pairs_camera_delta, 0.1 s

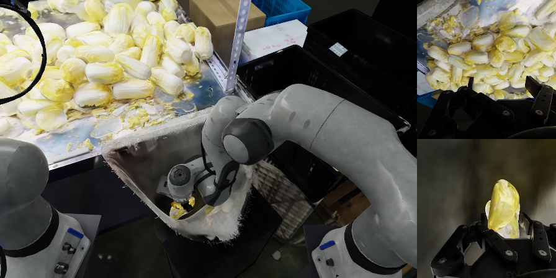R -114 266 1155, -7 45 89, 54 77 -34, 62. L -428 -260 578, -1 17 99, -100 -3 -1, 88. Camera 710, 2 -62 -79

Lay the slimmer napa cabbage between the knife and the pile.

R: position x=+0 y=+0 z=+0 rotation rx=+0.0 ry=-0.1 rz=+0.0 grip=-1 | L: grip=-1
